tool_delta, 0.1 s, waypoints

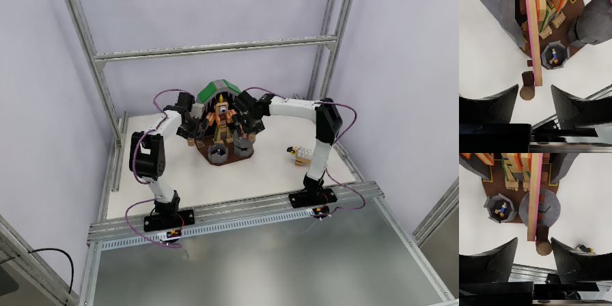R 75 830 997, -21 81 55, 92 -3 39, 73. L -159 830 974, 23 79 56, 93 -2 -36, 73. Camera 999, 0 69 73, 100 0 0

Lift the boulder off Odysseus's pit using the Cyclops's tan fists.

R519505502494501508501 L517496510505501491501
